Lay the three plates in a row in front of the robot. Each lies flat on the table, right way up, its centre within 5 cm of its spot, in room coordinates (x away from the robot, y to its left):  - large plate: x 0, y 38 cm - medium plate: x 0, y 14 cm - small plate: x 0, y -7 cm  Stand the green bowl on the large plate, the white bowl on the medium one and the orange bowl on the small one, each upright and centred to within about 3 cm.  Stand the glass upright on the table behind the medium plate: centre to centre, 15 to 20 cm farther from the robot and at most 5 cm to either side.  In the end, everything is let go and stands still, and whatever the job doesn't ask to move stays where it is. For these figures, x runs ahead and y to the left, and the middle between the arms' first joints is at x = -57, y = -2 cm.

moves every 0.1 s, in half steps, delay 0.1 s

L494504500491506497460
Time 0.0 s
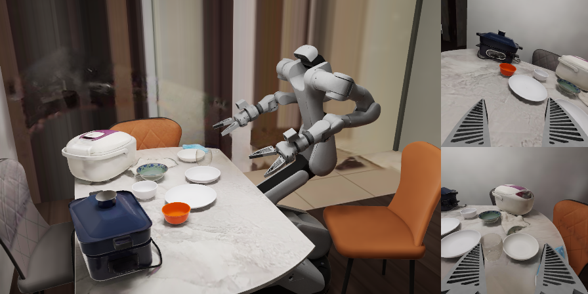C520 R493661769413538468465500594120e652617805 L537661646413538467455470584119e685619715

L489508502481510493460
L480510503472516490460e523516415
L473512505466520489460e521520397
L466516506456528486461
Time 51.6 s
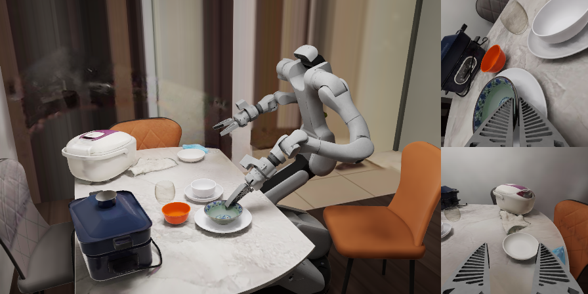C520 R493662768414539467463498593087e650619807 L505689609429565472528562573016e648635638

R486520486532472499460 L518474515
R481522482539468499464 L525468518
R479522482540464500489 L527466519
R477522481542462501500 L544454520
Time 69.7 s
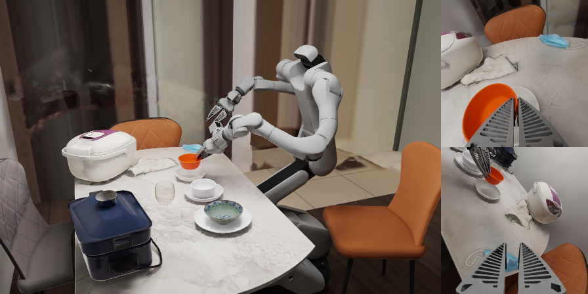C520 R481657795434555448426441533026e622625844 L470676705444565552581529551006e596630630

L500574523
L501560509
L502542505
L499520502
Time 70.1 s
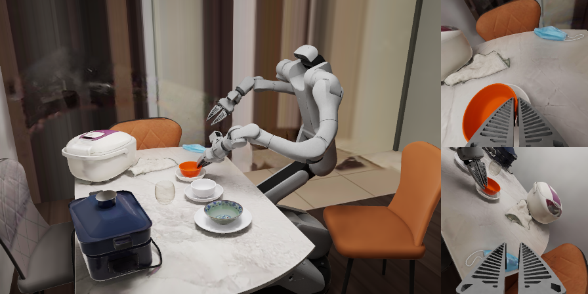C520 R481657795434555448426441533026e622625844 L470688709445564554582529550006e596634633

L501508503
L501502503
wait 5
L501502503500502500519
L501500503500502500519
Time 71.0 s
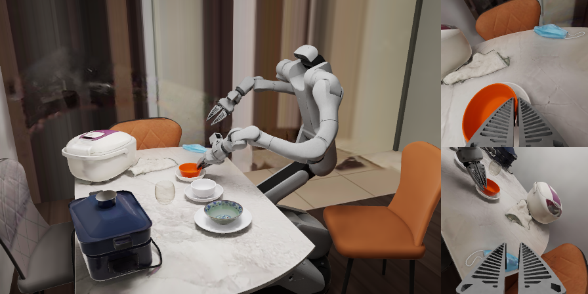C520 R481657795434555448426441533026e622625844 L470690709445564554582529550007e597635634

L506486496500500500516
L512470490
L518462487
L521460489
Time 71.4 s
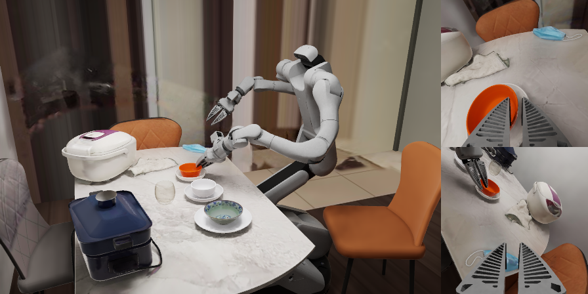C520 R481657795434555448426441533026e622625844 L473685709445564554582529549023e599634632

L531450475
L541442464
L556446442500494500500
L567452429500488500500
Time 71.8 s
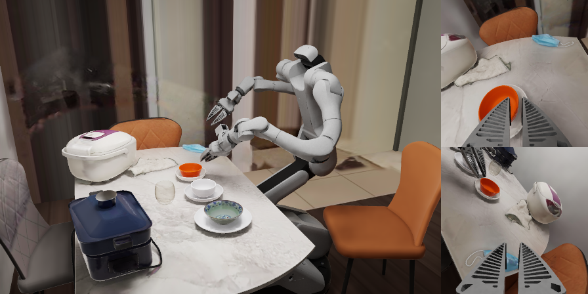C520 R481657795434555448426441533026e622625844 L478675703444563553581530550023e605631628

L579470419500482500500
L586484417500478500500
L588494419501476498500
L588496424503476499500
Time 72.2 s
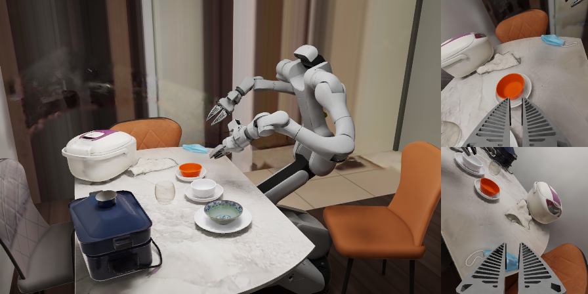C520 R481657795434555448426441533026e622625844 L491665685435561545572533561023e626628626

L587494421504476500500
L590496425504476500500
L590492425504476500500
L591488421504474500500
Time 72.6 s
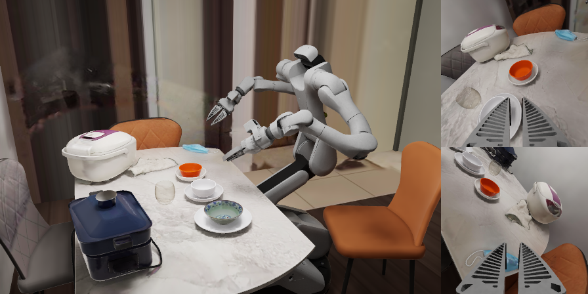C520 R481657795434555448426441533026e622625844 L508660664425559530557534575023e653626634

L584486424504476500500
L575488430504478501500
L553490449504484501500
L535494468502490501500
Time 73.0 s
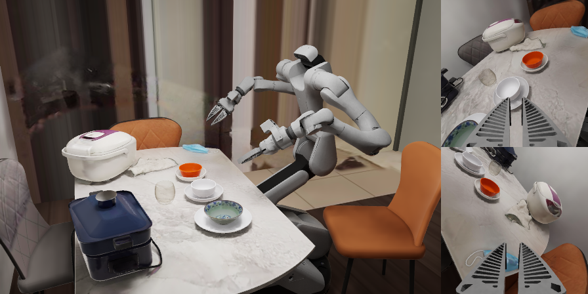C520 R481657795434555448426441533026e622625844 L521657650421558520545533583023e668626644

L516494487
L507498498
L501498503
L499496502
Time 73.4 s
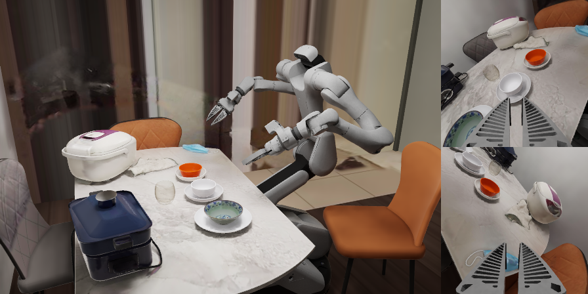C520 R481657795434555448426441533026e622625844 L525657647421558518543532584023e672626648

L498496499
L498496499
hold
hold
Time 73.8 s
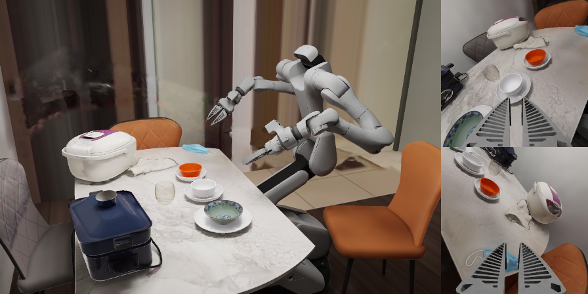C520 R481657795434555448426441533026e622625844 L525657647420558518543532584023e672626648

hold
hold
hold
hold
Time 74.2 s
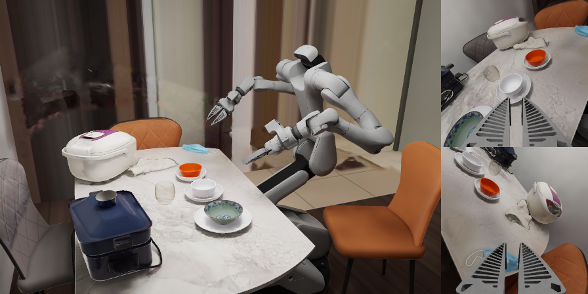C520 R481657795434555448426441533026e622625844 L524657647420558518543533584023e672626648

hold
hold
hold
hold
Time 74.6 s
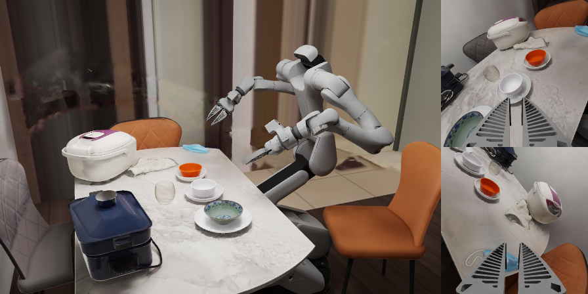C520 R481657795434555448426441533026e622625844 L524657647420558518543533584023e672626648

done
